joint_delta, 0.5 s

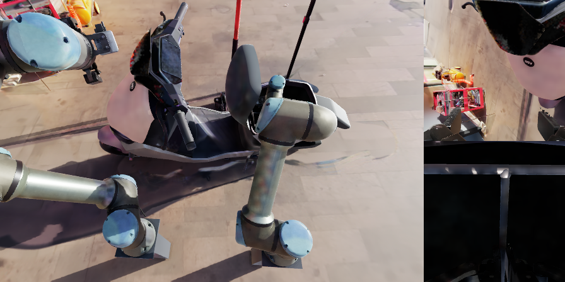R joints 79 -49 89 -143 -91 73, 746 -317 551, 21 -6 -97, 97 13 21, 8. L joints 20 -123 73 -33 -37 -189, 359 333 1210, 73 35 -59, -53 -26 -81, 88. Camera -133 -32 1568, 54 4 -84, 6 -100 -1

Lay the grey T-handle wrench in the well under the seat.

R501522494484499501492
